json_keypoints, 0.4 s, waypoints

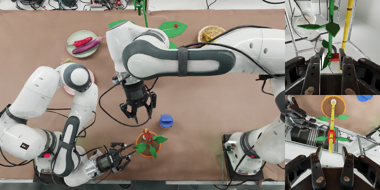R 67 20 382, -58 -23 -78, 41 -91 -4, 47. L -36 74 216, 40 -88 26, 91 40 -4, 26. Camera -84 17 1053, 35 1 -94, 0 -100 -1
{"right": {"points": [137.6, 47.5, 475.3, 53.6, 50.8, 383.3, 81.3, -10.3, 380.4]}, "left": {"points": [-84.1, 179.8, 184.7, -15.1, 83.8, 215.4, -57.3, 65.1, 217.0]}}

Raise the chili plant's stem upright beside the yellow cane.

{"right": {"points": [148.8, 55.9, 494.1, 64.8, 58.4, 402.2, 91.3, -2.9, 400.6]}, "left": {"points": [-89.9, 187.7, 185.8, -20.3, 91.9, 215.7, -62.0, 72.9, 216.8]}}
